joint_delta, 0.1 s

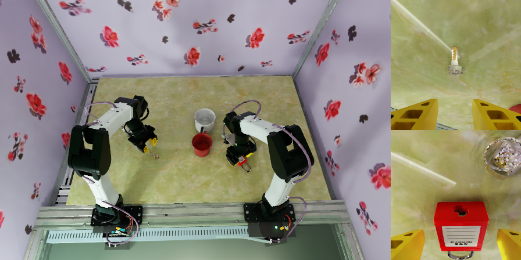R joints 24 101 61 -63 2 -9, 225 -215 24, -20 -12 -97, 53 -85 0, 65. L joints -15 104 76 -71 18 -62, 270 185 73, -23 -25 -94, 76 -65 -1, 30. Camera -162 -8 947, 51 -1 -86, -2 -100 0

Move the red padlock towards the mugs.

R501520501501503502501 L500500500500500500501
